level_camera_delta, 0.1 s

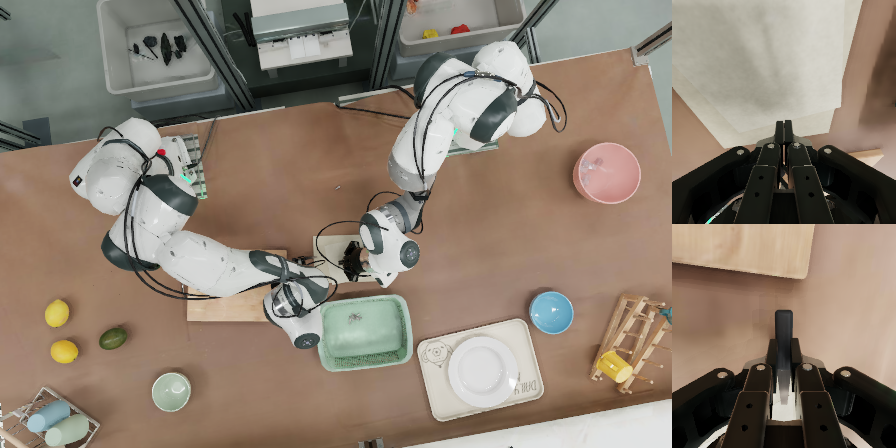R -117 1336 -21, -11 81 57, -11 -58 80, 12. L 18 1324 -27, -47 88 -9, -5 -12 -99, 4. Camera 1380, 0 100 8, 100 0 0

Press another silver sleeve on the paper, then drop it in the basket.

R450481499498496502488 L516462476493517501496
